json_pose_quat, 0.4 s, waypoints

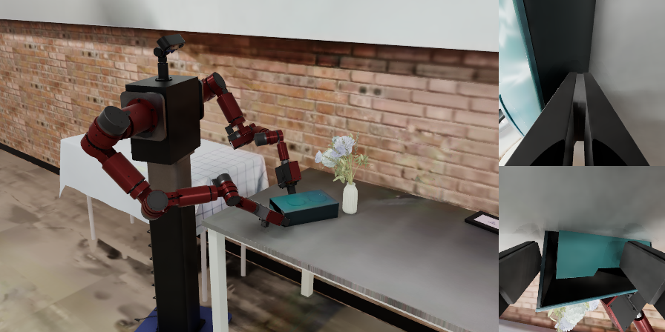R 532 -80 29, 42 73 -54, -86 50 1, 78. L 541 105 46, 35 -35 -87, -60 63 -49, 0. Camera 991 -1676 856, -32 88 -34, 94 34 0
{"right": {"position": [0.532, -0.080, 0.029], "rotation": [0.412, -0.435, 0.763, 0.241], "gripper": 0.078}, "left": {"position": [0.541, 0.105, 0.046], "rotation": [0.099, -0.358, 0.898, -0.234], "gripper": 0.000}}

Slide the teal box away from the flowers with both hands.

{"right": {"position": [0.561, -0.117, 0.031], "rotation": [0.410, -0.443, 0.759, 0.245]}, "left": {"position": [0.559, 0.066, 0.044], "rotation": [0.113, -0.354, 0.884, -0.283]}}
